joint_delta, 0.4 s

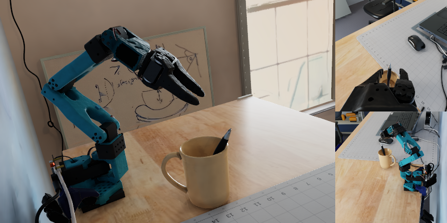R joints 46 -46 21 65 -87, 136 -155 187, 53 -56 -64, -72 -69 1, 31. Camera -76 -541 315, 37 87 -32, 89 -43 -15

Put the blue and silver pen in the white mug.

done
